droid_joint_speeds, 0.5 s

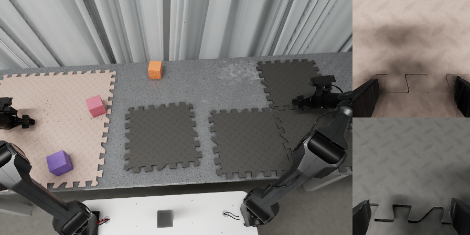R joints -52 114 -95 36 56 -65, 393 -603 55, 60 3 -80, 5 -100 0, 88. L joints 43 121 -98 -24 55 53, 403 611 21, 48 0 -88, -2 -100 -1, 87. Camera -104 -34 795, 52 -2 -85, -7 -100 -2

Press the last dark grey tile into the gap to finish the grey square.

[0.25, -0.13, 0.14, -0.01, 0.06, -0.06, 0.12, 0.02, -0.34, 0.30, -0.04, -0.06, -0.10, 0.12]
